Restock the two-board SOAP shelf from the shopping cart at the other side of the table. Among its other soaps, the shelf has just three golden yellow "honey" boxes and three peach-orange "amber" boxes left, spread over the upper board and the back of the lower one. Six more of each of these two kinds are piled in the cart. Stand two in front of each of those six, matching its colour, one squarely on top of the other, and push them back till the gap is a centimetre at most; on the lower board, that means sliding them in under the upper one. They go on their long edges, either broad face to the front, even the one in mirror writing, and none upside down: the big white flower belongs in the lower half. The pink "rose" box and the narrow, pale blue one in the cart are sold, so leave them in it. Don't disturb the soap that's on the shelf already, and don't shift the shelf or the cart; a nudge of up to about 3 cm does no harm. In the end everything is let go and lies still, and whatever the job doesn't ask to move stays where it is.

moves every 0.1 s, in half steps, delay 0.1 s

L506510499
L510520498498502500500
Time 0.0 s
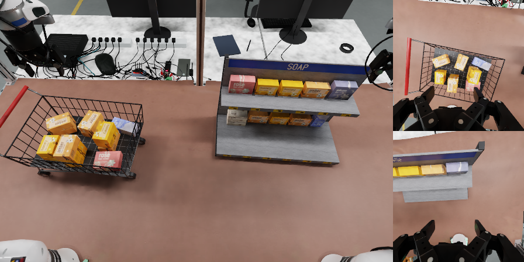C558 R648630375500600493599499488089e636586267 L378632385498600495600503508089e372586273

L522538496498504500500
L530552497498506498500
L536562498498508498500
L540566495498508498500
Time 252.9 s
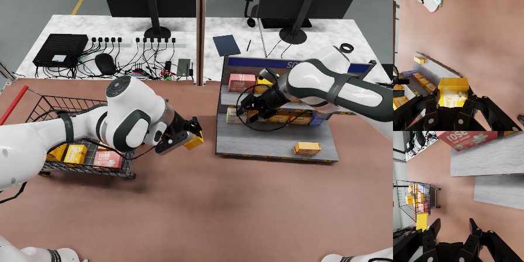C558 R542671372440580499580560500068e626586266 L497673350547588510416548477058e384585263

R401488493486488533500 L514498508506500497490
R401486493486488533500 L513498506506500497490
R401486493488488533500 L513500506506500497490
R404486495488488533500 L513500506506500497490
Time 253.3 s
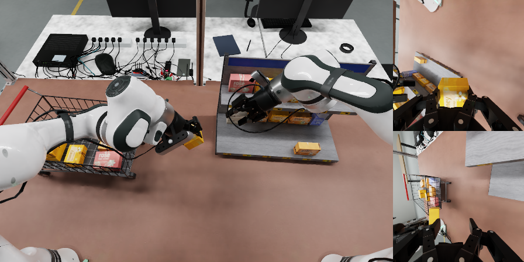C558 R531669368430571491571570498068e624587269 L497673350547587510416548477058e384585263

R423490502491490526500 L513500506506500497490
R430490505492492526500 L513500506506500497490
R434490506494492523500 L513500506506500497490
R438490505494492523500 L509502504
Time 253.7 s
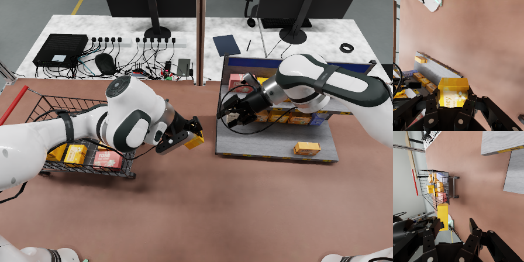C558 R522667365424563485564576497068e622589272 L498673350548587511416549477058e384585263

R447492508495494519500 L505504503
R449492511495494519500 L499504504
R453492511495496517500 L497502505
R453492511497496517500 L497500505
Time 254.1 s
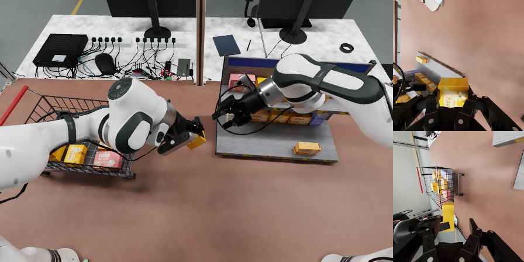C558 R518666363421559482560580496068e621589274 L499673350549587512416550478058e384585263

R453494512497496517500 L497500505
R457494512497496517500 L497500505
R458494514497496517500 L497500505
R458496514497496517500 L497500505
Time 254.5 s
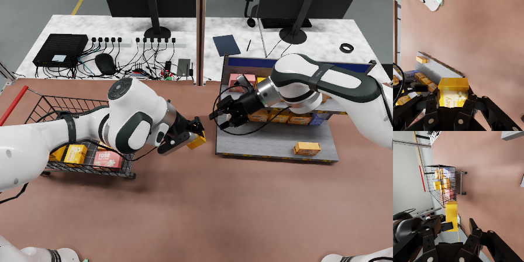C558 R515666363419556480558582495068e620590275 L500673350549587512416550478058e384585263

R462496515499496514500 L496500503
R466498516500496512500 L496500503
R470496516500496512500 L496500503
R473496517500498512500
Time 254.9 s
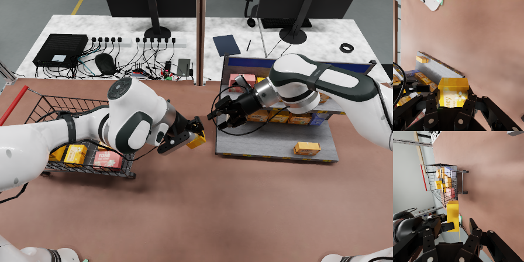C558 R514666362419554479556582495068e620590276 L499673351549587512416550478058e384585263

R473496517500498512500
R473498517500498510500
R475498517500498510500
R475498517500498510500
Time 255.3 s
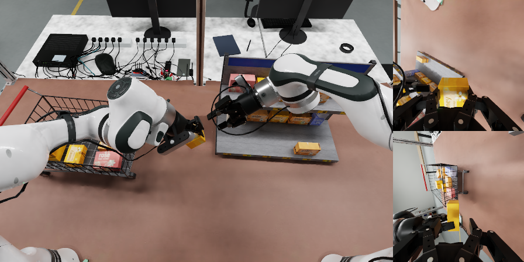C558 R513665362418554479556583495068e620590276 L499673351549587512416550478058e384585263

R475498517500498510500
R475498517500498510500
R475498517500498510500
R477500516499498508500
R484502513499498506500
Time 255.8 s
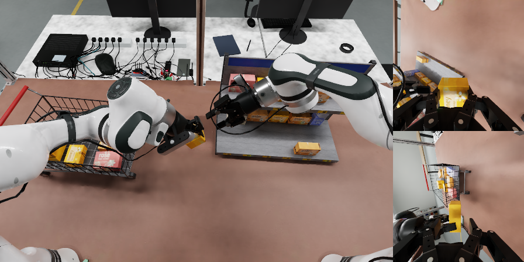C558 R512665363417552479554584495068e619591277 L499673351549587512416550478058e384585263

R491502508
R499498504
R500496502
R502494502
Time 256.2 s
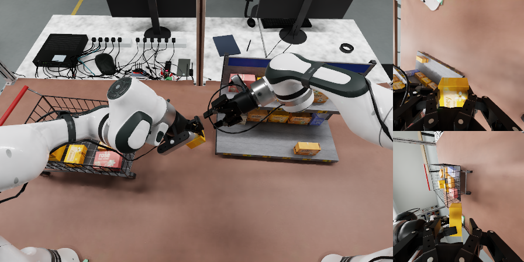C558 R510666364417550478553585495068e618592279 L499673351549587512416550478058e384585263

R502494502
R502494500
R502496500
R502496500
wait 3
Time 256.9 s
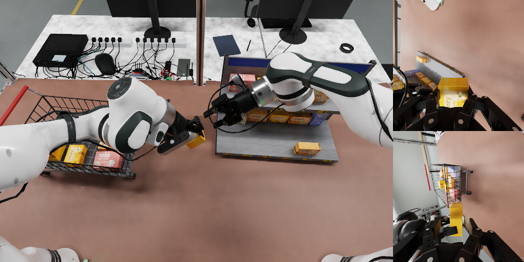C558 R510665364416550478552585495068e618592279 L499673351549587512416550478058e384585263

R493504495
R482512493
R467522488500502498500
R457534487
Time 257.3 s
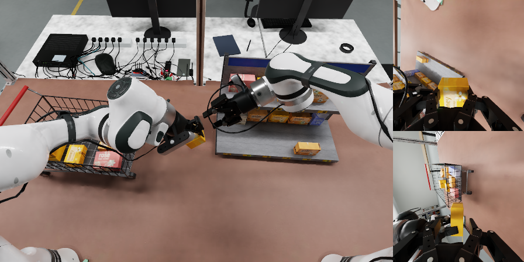C558 R509665363416549477552585495068e617592279 L499673351549587512416550478058e384585263

R451540489
R450542491
R452538494
R457532498
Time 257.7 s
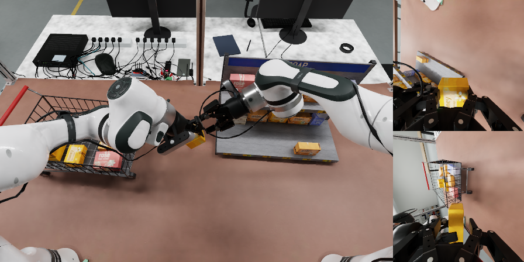C558 R502670361416550477552585494068e615593280 L499673351549587512416550478058e384585263

R466524502
R472518505
R481512508502504500460
R487508508502504500460
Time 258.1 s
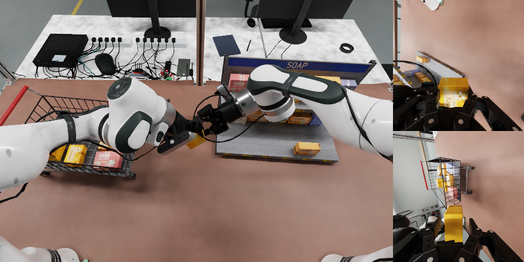C558 R498673359417550477553585494067e613594282 L499673351549587512416550478058e384585263

R491504508502504500460
R493504507502502500460
R493504505502502500465
R493504505502502500466
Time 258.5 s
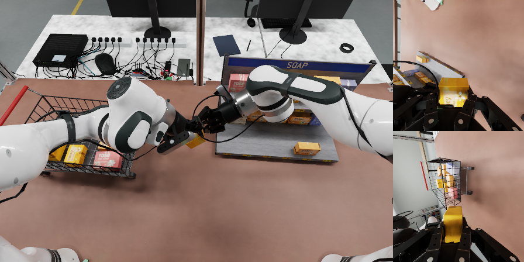C558 R497673360416550477552585494034e612595282 L499673351549587513416550478058e384585263

R493504505502502500466
R493504505
R493504505
R493504505
R495502505
R495502505 L501500496500500500532
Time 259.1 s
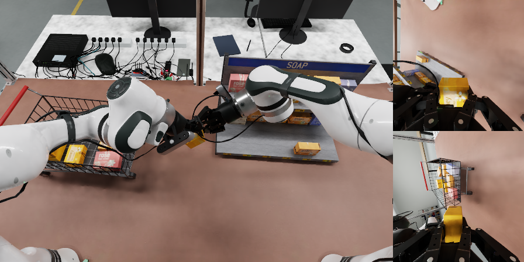C558 R497674360416550478553585494034e612595282 L499673351548587513416550478058e384585263

R496502503 L503500495500500500532
R496500503 L503498495500500500532
L502498498500500500521
R502496502 L500498500500500500508
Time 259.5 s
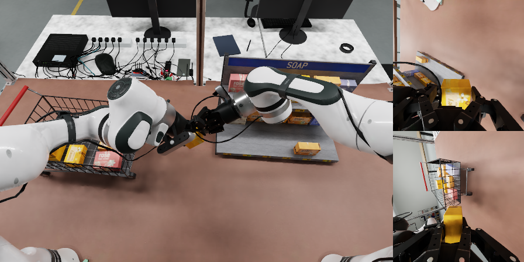C558 R496675360416551478553585494034e612595282 L499673351548587512416550478085e384585263

R505494503
R507492503
R507492503
R507492503
R507494503
R506494501
R506494501
R513504502 L487476498
R521514504 L475456494
R539516511507494495490 L462446493498498500500
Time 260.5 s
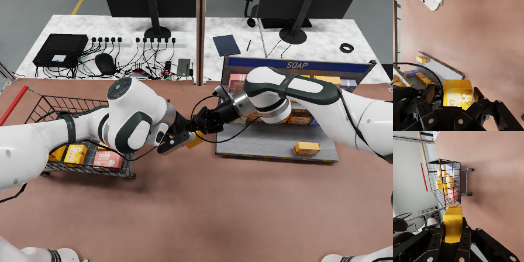C558 R496675360416551479553585494034e612595283 L499672351549586513416550479089e384585262

R553514515513490492490 L451444489496496503500
R570500518522482486490 L439460491491486504500
R582488518529476481490 L430478494486476502500
R588474517533472478490 L418502499480466504500
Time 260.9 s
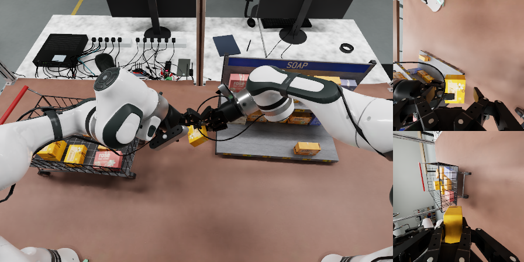C558 R501677364419554480555583503034e613595284 L494663351548587514417550476089e381584257

R590464514535472477490 L411518500476460504500
R593460510534472476490 L406526499475458507500
R595460507532472476490 L406526499475456507500
R597462507532470476490 L406524499477456506500
